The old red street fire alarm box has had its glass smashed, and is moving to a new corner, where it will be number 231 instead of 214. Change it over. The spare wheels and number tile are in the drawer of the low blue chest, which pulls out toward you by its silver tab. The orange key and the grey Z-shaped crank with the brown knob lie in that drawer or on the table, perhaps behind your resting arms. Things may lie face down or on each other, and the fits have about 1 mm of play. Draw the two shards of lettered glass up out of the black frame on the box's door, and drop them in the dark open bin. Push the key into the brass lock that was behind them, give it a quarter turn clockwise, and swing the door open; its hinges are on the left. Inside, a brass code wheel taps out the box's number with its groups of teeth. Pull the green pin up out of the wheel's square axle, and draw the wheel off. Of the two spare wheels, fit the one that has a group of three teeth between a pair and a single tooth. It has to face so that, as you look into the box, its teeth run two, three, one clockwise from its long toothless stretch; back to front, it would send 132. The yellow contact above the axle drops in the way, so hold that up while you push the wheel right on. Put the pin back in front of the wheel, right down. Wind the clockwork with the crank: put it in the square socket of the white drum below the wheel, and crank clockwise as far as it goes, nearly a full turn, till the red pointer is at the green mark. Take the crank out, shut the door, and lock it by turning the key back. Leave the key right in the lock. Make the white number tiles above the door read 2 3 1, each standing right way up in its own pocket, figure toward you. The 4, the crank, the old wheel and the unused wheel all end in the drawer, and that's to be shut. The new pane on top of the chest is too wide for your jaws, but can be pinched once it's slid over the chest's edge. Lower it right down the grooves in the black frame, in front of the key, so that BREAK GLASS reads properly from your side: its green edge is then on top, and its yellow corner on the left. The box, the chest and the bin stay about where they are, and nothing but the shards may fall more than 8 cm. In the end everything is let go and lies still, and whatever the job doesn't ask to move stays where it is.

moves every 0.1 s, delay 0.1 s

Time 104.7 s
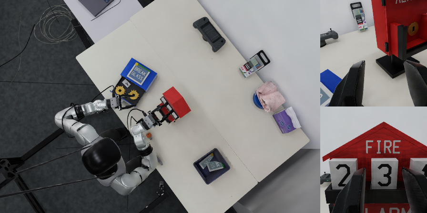C582 R508805291578475557559501419034e487836228 L469836304600506505504513401039e382826284

R488503492 L508524478503519513500
R488503492e490510497 L508524478503518513500
R498506484499498500500e495512485 L507524478503518513500
R509508477499497500500 L507525478503518513500
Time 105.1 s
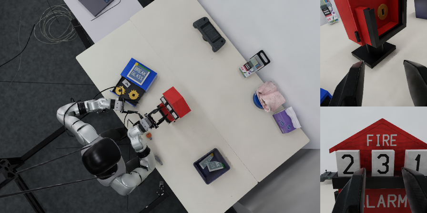C582 R505807289578476558560501420034e485838226 L472842297597518485482517403039e385824289

R517508470499496500500 L506524479503517513500
R516510470499494502500 L505523481503516512500
R513508476500494502500 L503519485502512510500
R513508476500494502500 L503518487502511509500
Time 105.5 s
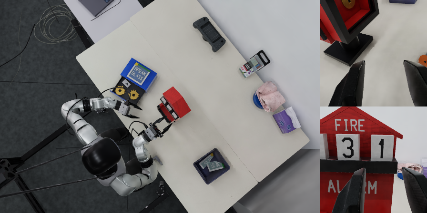C582 R512812277576478561562498422034e487842211 L475849289588532465458517411039e390825294

R515509473500494502500 L503517486502512510500
R516510471500494503500 L504517487502512509500
R516508471501493503500 L503518486502512510500
R517508470501494502500 L503518486502512510500
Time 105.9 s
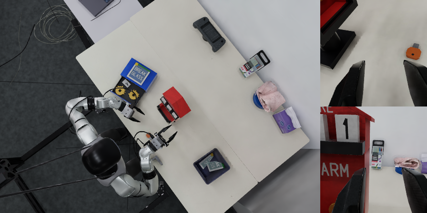C582 R518817267573482566567498426034e487840195 L476854284578541453444514419039e396826297

R518507470501495501500 L503517486502512509500
R518506471502494501500 L504518485502513510500
R520508470501495502500 L504518484503514510500
R518505473501496501500 L503517487503512509500
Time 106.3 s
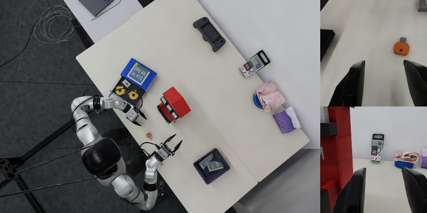C582 R524822256568485572572498431034e484836180 L478859278565550443430510430039e403828299

R516503477501497501500 L502517487503511509500
R514502480501497500500 L503516488503511509500
R512503482 L504514488503511508500
R509501487 L502511492502508506500
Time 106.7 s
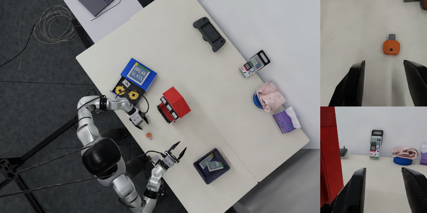C582 R528825249565486574575499434034e480832174 L479864274551557436420505441039e410830301

R506500492 L502509494502506505500
R504499496 L503507494502506505500
R503500497 L504506494502506504500
R502500497 L503506495501506504500
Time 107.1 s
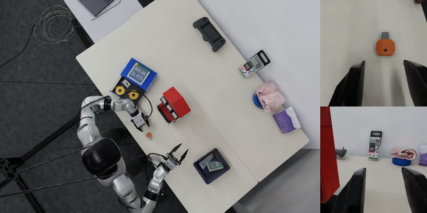C582 R529825248565485574575499434034e479831172 L480866271542561433415501447039e414831301

R502500497 L503506495501505504500
R502500497 L503505495502506503500
R501500498 L503504496502505502500
L503502498501503501500
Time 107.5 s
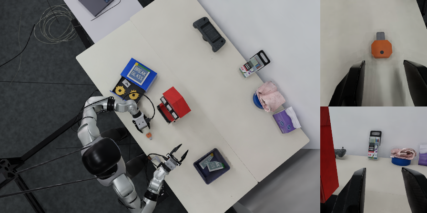C582 R529825248566485574575499434034e480831172 L480869269535564431412498453039e418831301

L503499499
L503498500
L503497500
L503497500
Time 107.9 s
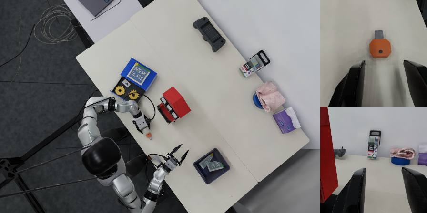C582 R530825247566485574575499434034e479831172 L480869269534564431412497453039e418831301

L503497500
L502498500
hold
hold
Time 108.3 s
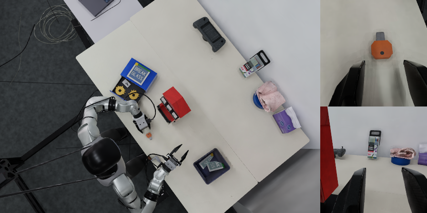C582 R530825247566485574575499434034e479831172 L481869269534564431411498454039e419831301

hold
L503505496500497500500
L504509493500494500500
L503508494501494500500
L502507494501497501500
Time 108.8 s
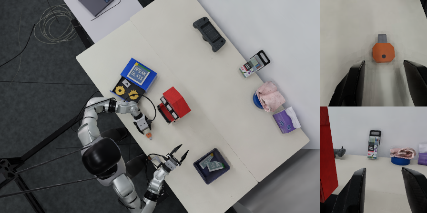C582 R530825247566485574575499434034e479831172 L482871267538564433414498450039e419833300

L503507494
L503507493
L502505497
L502504497
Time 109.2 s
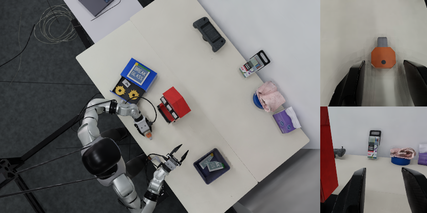C582 R530825247566485574575499434034e479831172 L483873265537564433414497449039e420834299

L502505496
L503506495
L503505496
L502504498
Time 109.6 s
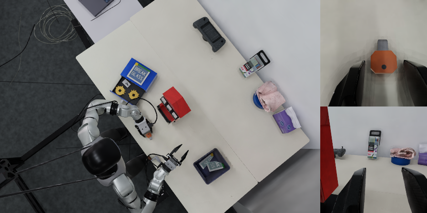C582 R530825247566485574575499434034e479831172 L483874264537565433414497449039e421835298

hold
hold
hold
L500499499500500499475
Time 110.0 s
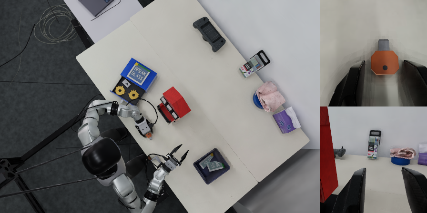C582 R530825247566485574575499434034e479831172 L484875264537565434414497449039e421835298

L500499499500500499475
L500499499500500499486
L499500500500500500488
L499501500500500500488
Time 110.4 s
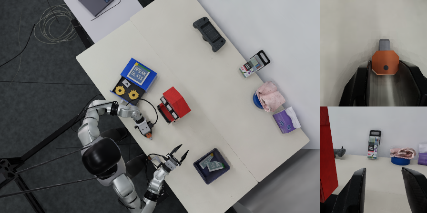C582 R530825247566485574575499434034e479831172 L484874263538565434414498449027e421835298

L499501500500500500488
hold
hold
L500491500
L500482500
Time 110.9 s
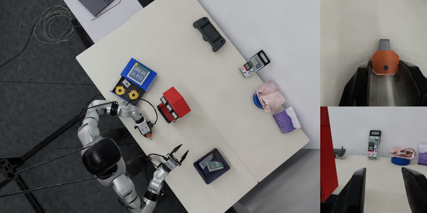C582 R530825247566485574575499434034e479831172 L483874263538565434414498449027e421835298

L501475500
L502473500
L501482500
L501491500
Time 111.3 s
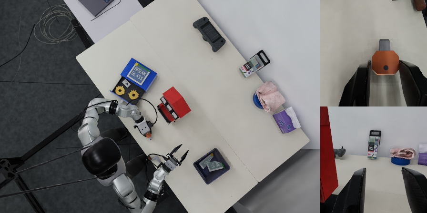C582 R530825247566485574575499434034e479831172 L484867264538565434414499449027e421833300

L501496500
L501497500
L501497500
L502498501
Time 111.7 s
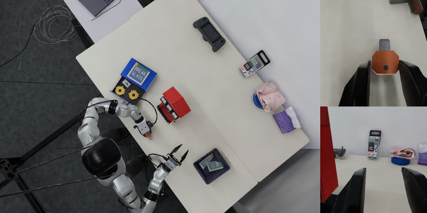C582 R530825247566485574575499434034e479831172 L483866263538565434414498449027e421832300

L501498501
hold
hold
hold
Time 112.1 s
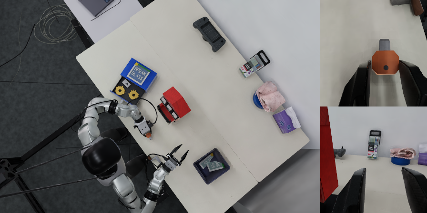C582 R530825247566485574575499434034e479831172 L484866264538565434414498449027e421833300

hold
L506493498494495498490
L511486497488490496490
L514481497484487495490
L514480499483487495490
L514479500483487495490
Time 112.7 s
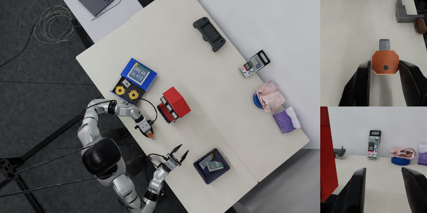C582 R530825247566485574575499434034e479831172 L488861263550552430421493439027e420835298

L513480502483487496490
L511481503483486497490
L510482504482487498490
L508482504481487498490
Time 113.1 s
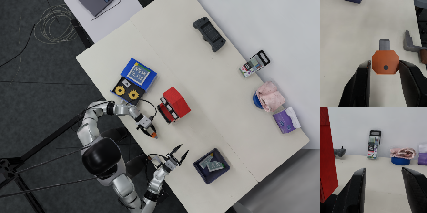C582 R530825247566485574575499434034e479831172 L492854264564535431432482429027e418838295

L508482504481488498490
L506484505481488500490
L505484504481489500490
L504486505481489500490
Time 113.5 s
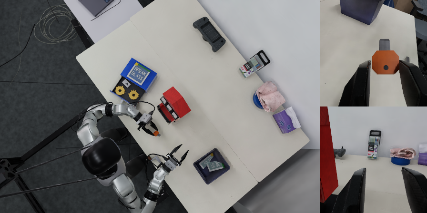C582 R530825247566485574575499434034e479831172 L495848266574519436443466425027e416841291

L504487505481489500490
L503488506481489501490
L502489505481490502490
L502490506481490502490
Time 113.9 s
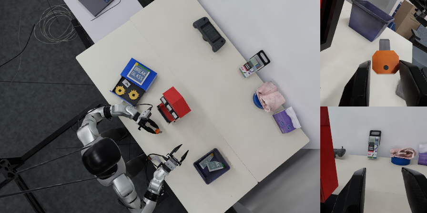C582 R530825247566485574575499434034e479831172 L496844268583506445455449427027e414844287

L501491506480490502490
L501492506480490503490
L501492506480491503490
L502493507480491503490
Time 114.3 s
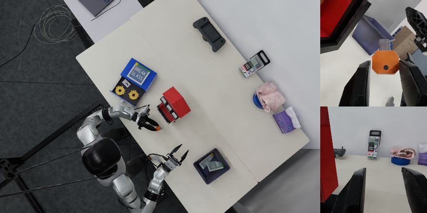C582 R530825247566485574575499434034e479831172 L497841272590496457466432435027e413847282

L502495507480492504490
L503497507480492504490
L503498507480492505490
L504500508479493506490
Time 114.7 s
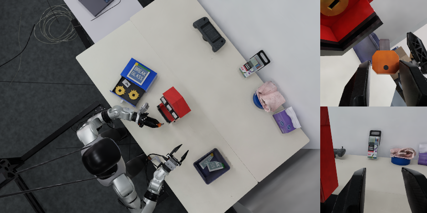C582 R530825247566485574575499434034e479831172 L498839276595491470476417450027e414849278

L505501507479493506490
L507503506479494506490e510505485
L508503506479494506490
L509505505481496507490
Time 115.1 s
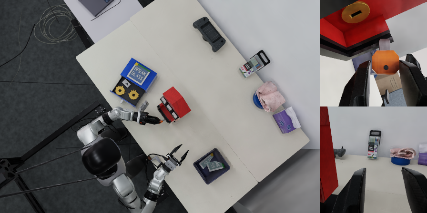C582 R530825247566485574575499434034e479831172 L501839280598492482487406470027e417850273

L508504502484498506490
L508503500486498505490
L505502497491499503490
L505502496491500503490
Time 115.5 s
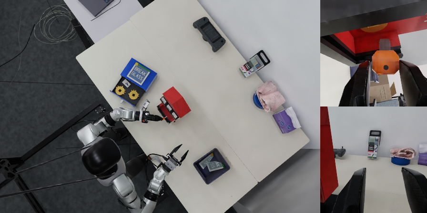C582 R530825247566485574575499434034e479831172 L503840283599496489494401485027e420851271

L506503496490500503490
L507503497488500504490e513501488
L506503496490500503490e513500487
L504502494494501502490
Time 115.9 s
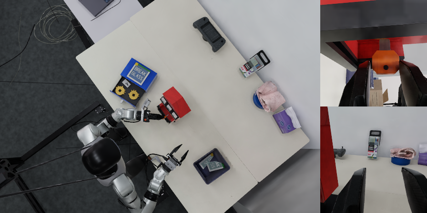C582 R530825247566485574575499434034e479831172 L505841285600498493498400497027e422851269

L502502493498502501490
L502500491499503500490
L502499491499503500490
L502498490500503499490
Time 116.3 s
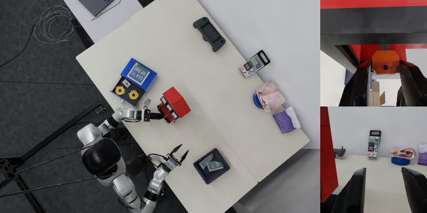C582 R530825247566485574575499434034e479831172 L505842286600500494500400498027e424851268

L502498490500503499490
L501498492
L501499494
L500500497
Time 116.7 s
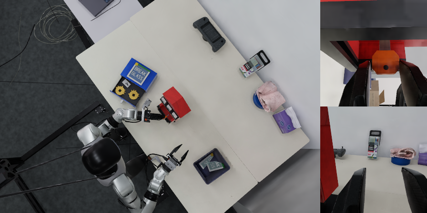C582 R530825247566485574575499434034e479831172 L506841284600499492499400499027e424851267

hold
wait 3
L501500501
L502500503500500501490
L503500504500500502490
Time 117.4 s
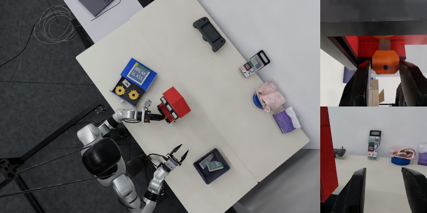C582 R530825247566485574575499434034e479831172 L506841284600499492499400499027e424851267

L503501504
L502501504e507499498
L501500503e506499497
L500501503
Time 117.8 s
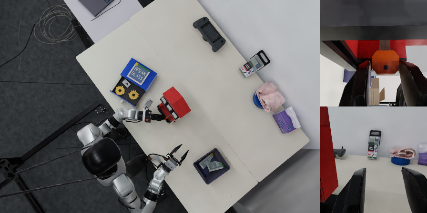C582 R530825247566485574575499434034e479831172 L507841284600500491500400499027e425851268

L500501502
L500501502
hold
hold
hold
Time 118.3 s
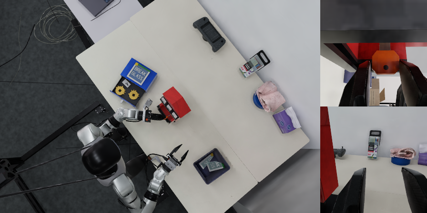C582 R530825247566485574575499434034e479831172 L507841285600500491500400499027e426851267

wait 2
L500500501
L499500502
L501500502
L502500502
L502499502
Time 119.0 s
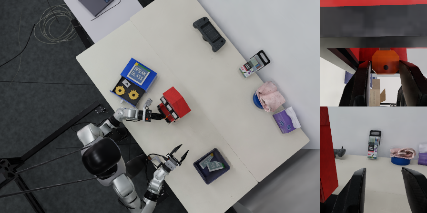C582 R530825247566485574575499434034e479831172 L507841285600501491501400499027e426850268

L502500502
L502499502
L502499502
L501499502
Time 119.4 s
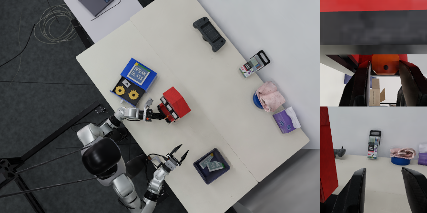C582 R530825247566485574575499434034e479831172 L508841285600501491500400499027e427850268

L501500502
L502500502
L502499502
L503499502
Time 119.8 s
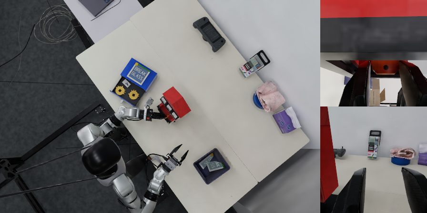C582 R530825247566485574575499434034e479831172 L508841286600501491500400499027e428850269

L504499503
L504500503
L504500503
L503500503
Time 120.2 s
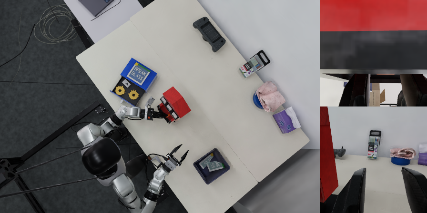C582 R530825247566485574575499434034e479831172 L510841287600501491500400499027e429850270

L503500503
L502500502
L502500501e505499498
Le504499497
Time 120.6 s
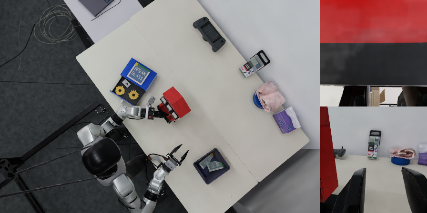C582 R530825247566485574575499434034e479831172 L510841288600500491500400499027e429849271

hold
hold
hold
hold
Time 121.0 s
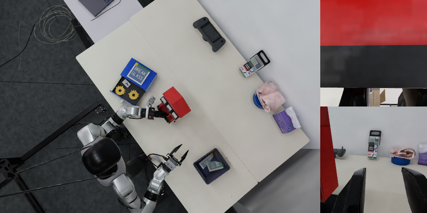C582 R530825247566485574575499434034e479831172 L510841288600500491500400499027e430849270

L500500500499500501514
L500500500500500501506
hold
hold
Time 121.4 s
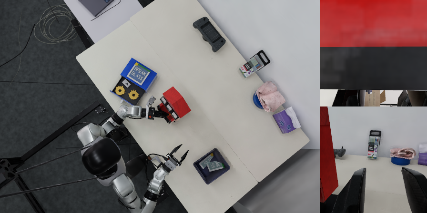C582 R530825247566485574575499434034e479831172 L511841288600501491501400499033e430849270

hold
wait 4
L495500501
L490500501
L487499501
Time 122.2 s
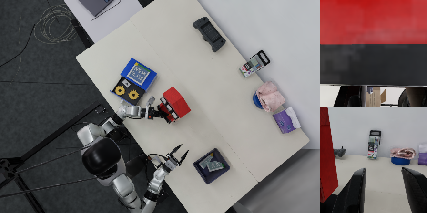C582 R530825247566485574575499434034e479831172 L509842288600502491502400499033e429850270

L486498502
L486497502
L486497502
L486498501e496502494
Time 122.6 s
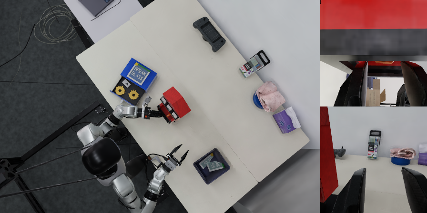C582 R530825247566485574575499434034e479831172 L504842288600502491501400499033e426850269

L486498502e498501493
L490498501507500502500
L494497500515501505500
L497497499520501506500
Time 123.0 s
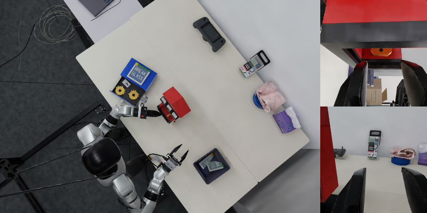C582 R530825247566485574575499434034e479831172 L500841289600504491503400492033e425851268

L498498499521501507500
L499497497521501507500
L499497496521501507500
L499496496522501506500
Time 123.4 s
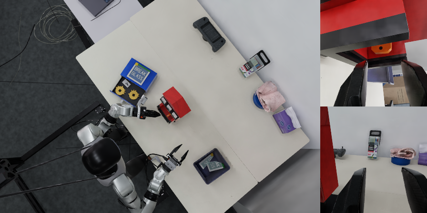C582 R530825247566485574575499434034e479831172 L499840288599515492511406467033e425850271

L500496496522501506500
L500496496522499505500e507499500
L501496496522498505500e507499498
L501496496522497505500
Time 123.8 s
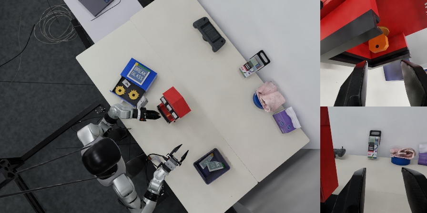C582 R530825247566485574575499434034e479831172 L499838287598521496516417446033e426850272

L502495495522496505500
L502495495521494504500
L503495495521493503500
L503496496521491503500
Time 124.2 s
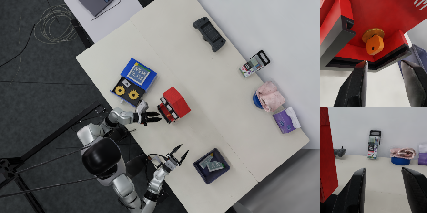C582 R530825247566485574575499434034e479831172 L500836285596526509524437426033e428850270

L503497498521490503500
L502499499520489502500
L501500501520489502500
L500502503520489501500
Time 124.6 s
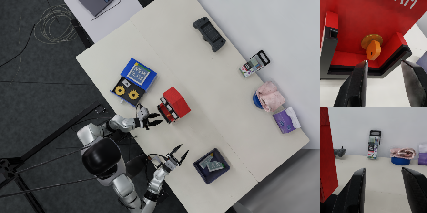C582 R530825247566485574575499434034e479831172 L501835284593525526535458416033e427850269

L499503504521489501500
L499506505521490500500
L499508506521491499500
L500509505521491497500
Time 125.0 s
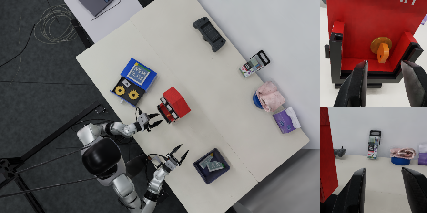C582 R530825247566485574575499434034e479831172 L500837286589518541545480413033e423850270

L501509504521491495500
L503508500519492492500
L503507499517492491500
L503505498513494492500
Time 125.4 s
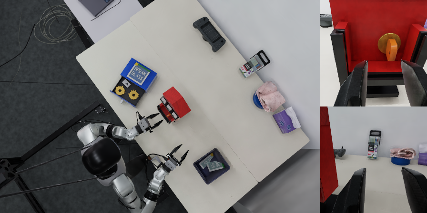C582 R530825247566485574575499434034e479831172 L501841286586501551551495414033e420851271

L503503498510495493500
L503502497508495493500
L503502496508495493500
L503502496508495493500
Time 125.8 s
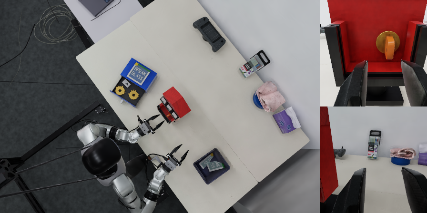C582 R530825247566485574575499434034e479831172 L503843285582490556556499417033e421851269

L503501496507496494500
L502500498505497496500
L501499499503499498500
L500498500
